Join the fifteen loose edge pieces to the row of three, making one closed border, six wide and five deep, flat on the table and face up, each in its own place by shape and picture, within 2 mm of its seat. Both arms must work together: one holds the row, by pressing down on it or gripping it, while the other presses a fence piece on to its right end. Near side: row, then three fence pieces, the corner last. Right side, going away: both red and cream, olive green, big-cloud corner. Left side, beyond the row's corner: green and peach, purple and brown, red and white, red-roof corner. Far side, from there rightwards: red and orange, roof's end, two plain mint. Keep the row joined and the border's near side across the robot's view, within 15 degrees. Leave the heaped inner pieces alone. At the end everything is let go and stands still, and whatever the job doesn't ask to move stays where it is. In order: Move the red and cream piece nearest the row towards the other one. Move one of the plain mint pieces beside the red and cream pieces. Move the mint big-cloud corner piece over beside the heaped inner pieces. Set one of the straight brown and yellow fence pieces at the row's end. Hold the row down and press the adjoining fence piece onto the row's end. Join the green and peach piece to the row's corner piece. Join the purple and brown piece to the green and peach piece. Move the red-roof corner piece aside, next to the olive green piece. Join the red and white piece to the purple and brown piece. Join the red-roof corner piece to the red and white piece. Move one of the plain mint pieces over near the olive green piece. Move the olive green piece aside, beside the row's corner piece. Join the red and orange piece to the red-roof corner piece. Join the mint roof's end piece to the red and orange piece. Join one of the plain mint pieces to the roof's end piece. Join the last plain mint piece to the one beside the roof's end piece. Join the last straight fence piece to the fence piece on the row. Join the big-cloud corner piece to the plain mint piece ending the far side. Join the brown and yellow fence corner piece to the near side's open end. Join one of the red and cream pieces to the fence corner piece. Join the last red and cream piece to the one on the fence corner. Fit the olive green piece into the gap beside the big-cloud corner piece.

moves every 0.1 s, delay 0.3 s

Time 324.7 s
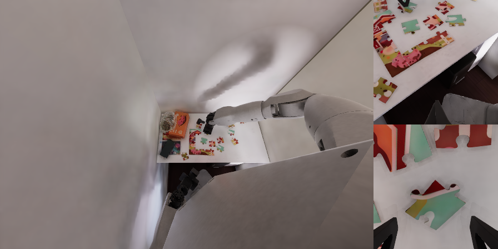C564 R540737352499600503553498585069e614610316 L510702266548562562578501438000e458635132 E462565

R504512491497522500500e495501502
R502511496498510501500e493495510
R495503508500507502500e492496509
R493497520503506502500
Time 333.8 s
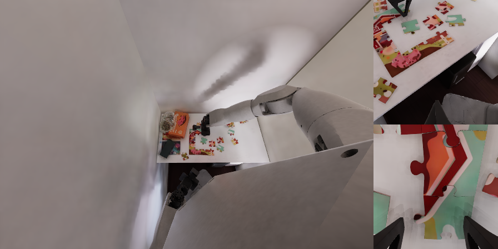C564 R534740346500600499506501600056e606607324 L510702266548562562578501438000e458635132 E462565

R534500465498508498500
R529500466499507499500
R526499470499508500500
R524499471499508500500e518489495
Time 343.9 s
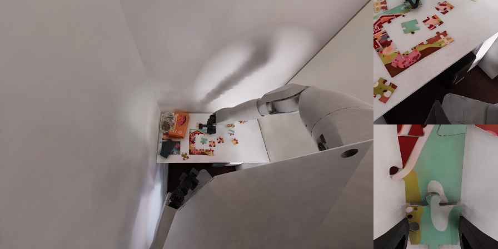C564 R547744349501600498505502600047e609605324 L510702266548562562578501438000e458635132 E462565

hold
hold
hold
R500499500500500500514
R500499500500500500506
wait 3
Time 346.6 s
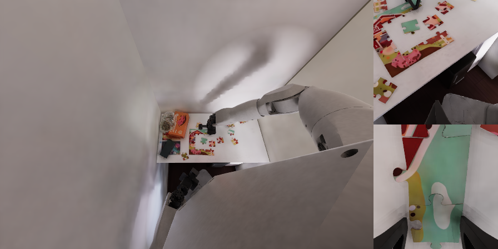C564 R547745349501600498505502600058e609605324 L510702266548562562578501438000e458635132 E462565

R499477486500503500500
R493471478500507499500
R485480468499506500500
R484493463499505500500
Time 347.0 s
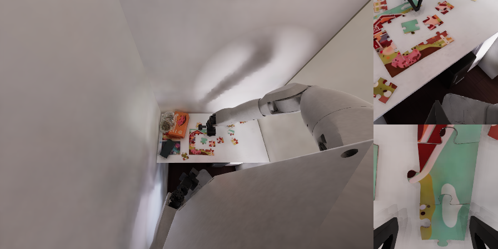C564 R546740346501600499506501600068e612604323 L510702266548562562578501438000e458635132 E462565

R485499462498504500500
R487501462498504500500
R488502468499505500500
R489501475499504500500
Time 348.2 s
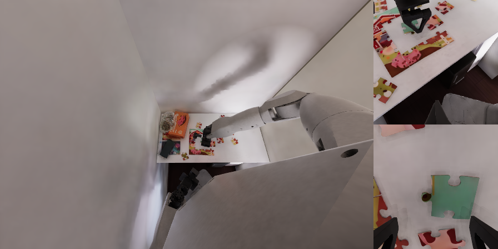C564 R534739324500600498526502597068e611609319 L510702266548562562578501438000e458635132 E462565

R495504508500502500500
R492501510501502501500
R495500506
hold
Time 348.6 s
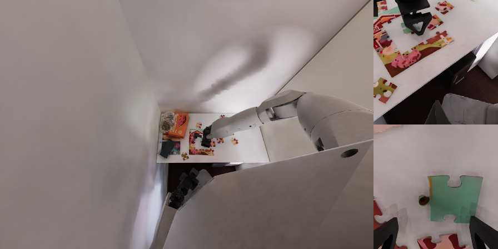C564 R535743325501600498529502596068e609610320 L510702266548562562578501438000e458635132 E462565

hold
hold
R500502502
R499505502
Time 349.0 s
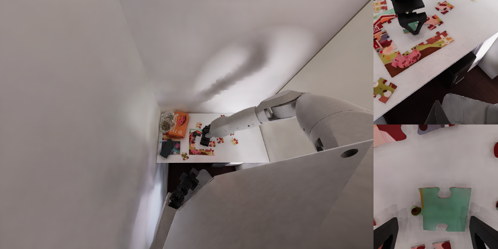C564 R533743326501600498530501595068e608611320 L510702266548562562578501438000e458635132 E462565

R498506502
R497506502
R498504501
hold
hold
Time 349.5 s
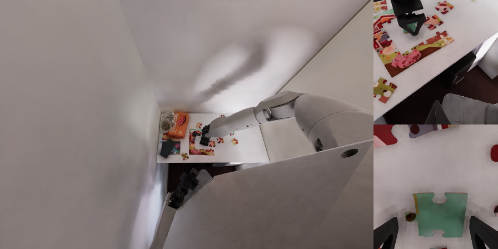C564 R533745328500600498531502595068e607611319 L510702266548562562578501438000e458635132 E462565

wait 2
R500500500500500500495
R500500500500500500495
R500500500500500500492
R501499500500500500492
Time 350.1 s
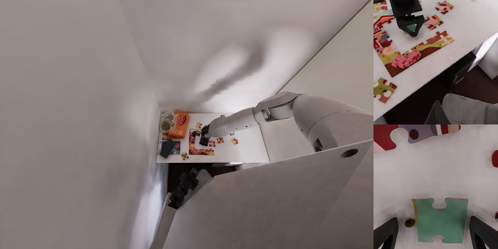C564 R532745328500600498531502595066e606612319 L510702266548562562578501438000e458635132 E462565

R501500500500500500492
R501500500500500500492
R501499500500500500492
R500499500500500500495
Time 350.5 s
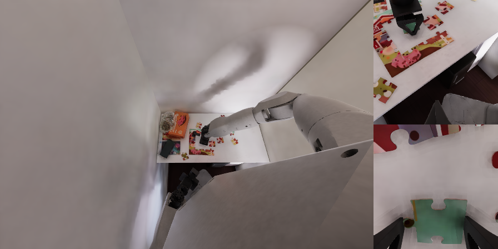C564 R532745328500600498531502595055e606612319 L510702266548562562578501438000e458635132 E462565

R501493503500500500495
R501487506500500500506
R512476515500497500500
R524467526501494500500
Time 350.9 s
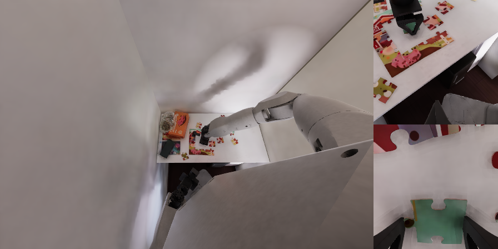C564 R532745328500600498531502595055e607610320 L510702266548562562578501438000e458635132 E462565

R532475533501495499500
R533487535501496499500
R531494530501496500500
R518495518
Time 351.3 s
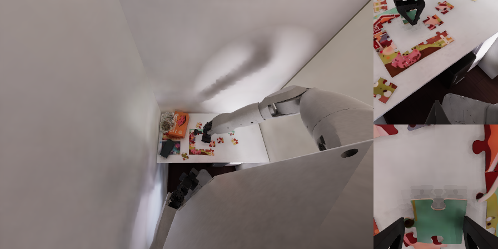C564 R539736334500600497524503597055e612604323 L510702266548562562578501438000e458635132 E462565

R518496518501498500500
R522498520500496500500
R524498522500496499500e510494497
R516496520e509498495
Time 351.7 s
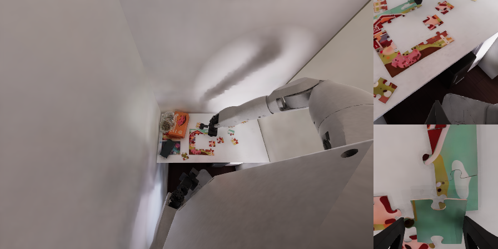C564 R549735342500600498519502598055e617598325 L510702266548562562578501438000e458635132 E462565

R512504512501498500500
R514512502499496500500
R512513498499496499500
R507508502500497500500
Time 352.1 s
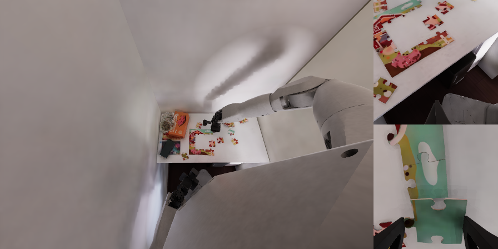C564 R555735351500600500515500599055e619597324 L510702266548562562578501438000e458635132 E462565

R501506501500497501500
R501505498e501507493
R500505495500498500500e502508493
R503507491499498499500
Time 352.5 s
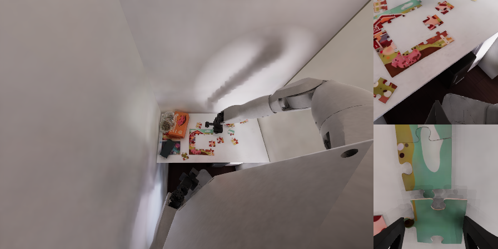C564 R560740350500600499509501600055e619598323 L510702266548562562578501438000e458635132 E462565

R505509490499498499500
R502507494499498500500
R499503498
hold
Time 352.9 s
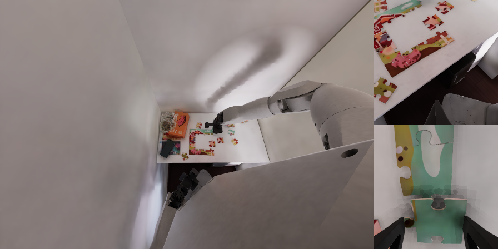C564 R560742349501600499506501600055e618600322 L510702266548562562578501438000e458635132 E462565

hold
hold
hold
R500502499
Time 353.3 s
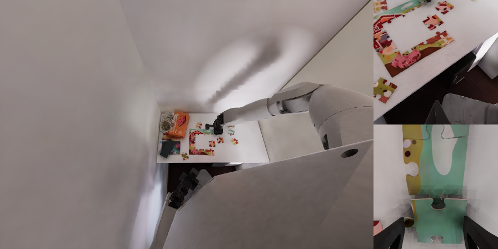C564 R560743348501600498505502600055e618601322 L510702266548562562578501438000e458635132 E462565

R500504498
R500504497
R500502497
hold
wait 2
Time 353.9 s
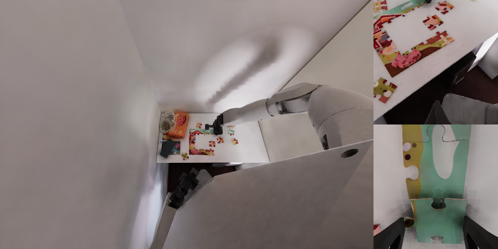C564 R560744348500600498505502600055e617602322 L510702266548562562578501438000e458635132 E462565

R502500500
R503502499
R502501499
hold
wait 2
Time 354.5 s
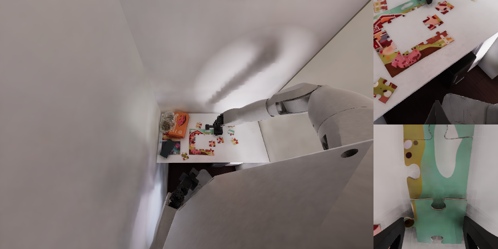C564 R561745348500600498505502600055e617602321 L510702266548562562578501438000e458635132 E462565

hold
R498499500
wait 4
R500499500500500500514
R500500500500500500506
hold
hold
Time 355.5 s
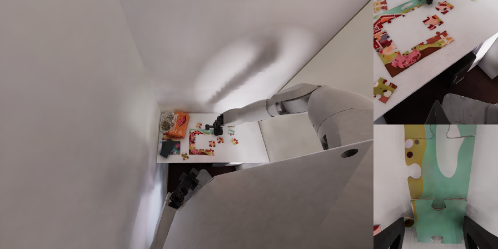C564 R560745347500600498505502600059e617602321 L510702266548562562578501438000e458635132 E462565

hold
hold
R503493503500500500507
R506487506500500500507
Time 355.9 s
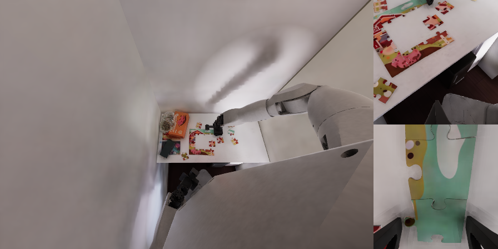C564 R560745347500600498505502600061e618602321 L510702266548562562578501438000e458635132 E462565

R492478509500508500500
R478472515501516499500
R479480511501530500500
R489493501500540501500
R506505489498545499500
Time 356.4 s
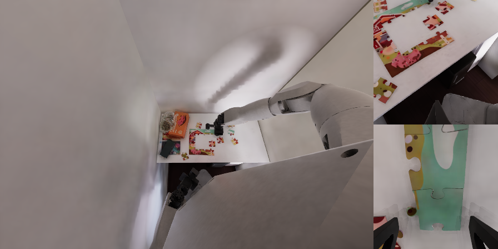C564 R559739351502600498517501599067e619601321 L510702266548562562578501438000e458635132 E462565

R515511479495547497500
R510508483496550498500
R505504490497553498500
R489500499498543499500
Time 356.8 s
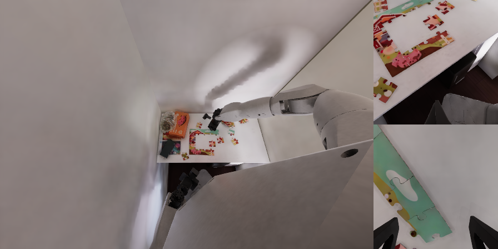C564 R554735354499600500566500575067e621604317 L510702266548562562578501438000e458635132 E462565

R475498504498532499500
R466497504499519501500e481512502
R461498505500513502500e477512504
R462497512501513501500
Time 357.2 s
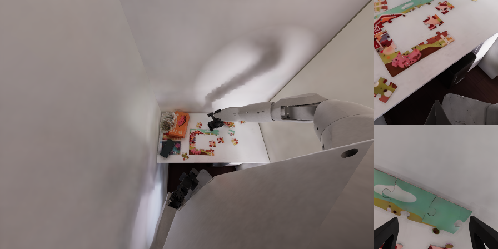C564 R553736354502600498595498530067e620609313 L510702266548562562578501438000e458635132 E462565

R465498515501513501500
R463499512500514502500
R466500510500514501500
R471501508500512501500
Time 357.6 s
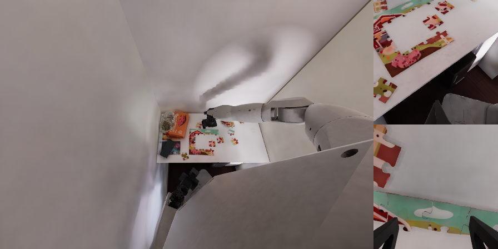C564 R538736358500600498599500512067e612615313 L510702266548562562578501438000e458635132 E462565

R481502505500509501500
R490504504501507500500
R495506504500507500500e491511491
R496505505500507500500e490512489
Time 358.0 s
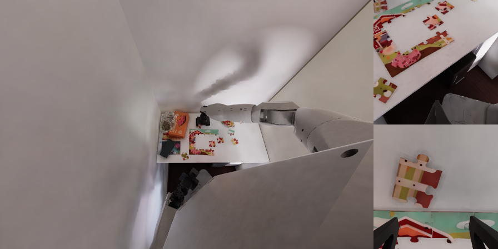C564 R527736361498600498600501495067e603620312 L510702266548562562578501438000e458635132 E462565

R496507502500507500500
R495510496499506500500
R497509497499506500500
R499506501500507500500
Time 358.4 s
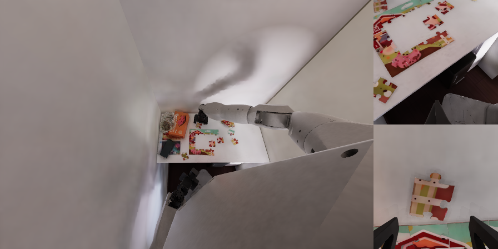C564 R525737366498600501599502484067e599624310 L510702266548562562578501438000e458635132 E462565

R500504504501507500500
R501505504500507500500e493509489
R501506502500507500500e492511487
R500509498499506500500
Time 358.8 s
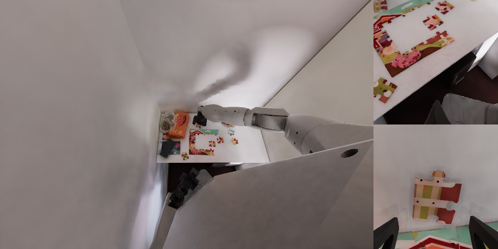C564 R523740365498600500597502476067e596627308 L510702266548562562578501438000e458635132 E462565

R500508493499503499500
R499502496
hold
hold
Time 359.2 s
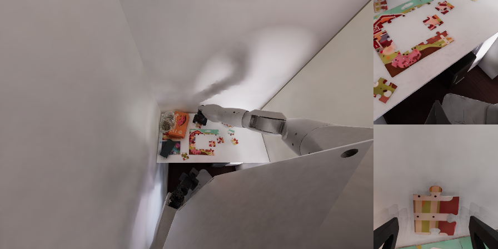C564 R524743366498600500595502468067e594629305 L510702266548562562578501438000e458635132 E462565

R501499501
R501499501
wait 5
R500502501500500500495
R500505502500500501495
R500507502499500500494
R500507501
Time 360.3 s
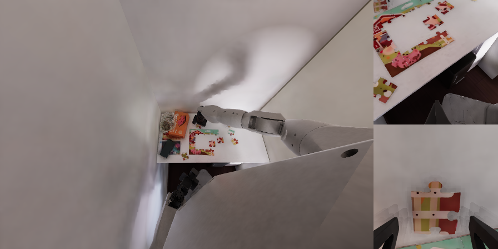C564 R524743366499600500595501468065e593630305 L510702266548562562578501438000e458635132 E462565

R496503500e492505495
R495500500e496504494
R496501498
R501503495
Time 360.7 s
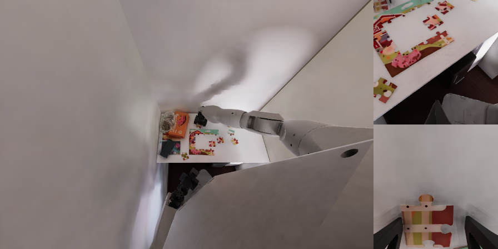C564 R525745368500600501595501467059e591630305 L510702266548562562578501438000e458635132 E462565

R502502497
R501501497
hold
hold
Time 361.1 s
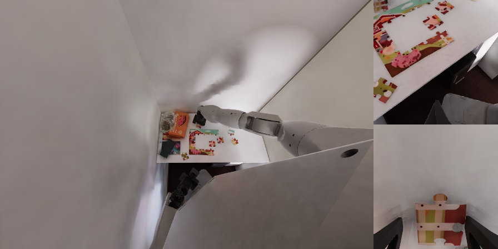C564 R524745368498600501594502467059e590631304 L510702266548562562578501438000e458635132 E462565

hold
R500501500
R501502500
hold
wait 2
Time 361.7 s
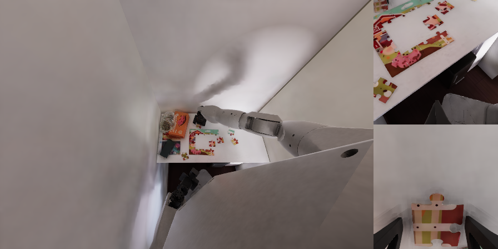C564 R525745368499600500594501467059e590631304 L510702266548562562578501438000e458635132 E462565

hold
R499500500501500501495
R498500500501500501495
R500500499500500500492
R500500499500500500492
R500500499500500500492
